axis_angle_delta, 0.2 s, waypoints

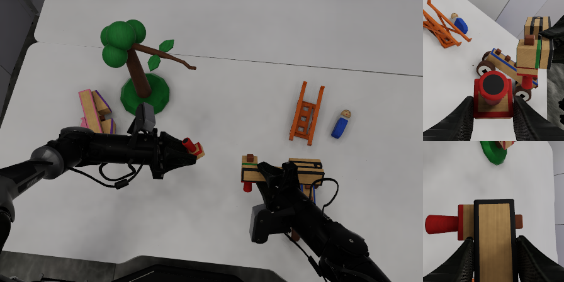R 293 -98 206, 64 55 -54, 61 7 79, 31. L 324 59 184, 18 -93 -33, -78 -34 52, 31. Camera 108 -23 870, 34 5 -94, 15 -99 0

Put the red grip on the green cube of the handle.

right position: -1.8 0.9 -0.7; rotation: -0.44 -0.45 0.78 19.2; gripper: 2.0
left position: 0.0 0.0 -0.6; rotation: 0.98 0.17 0.13 0.7; gripper: 1.9
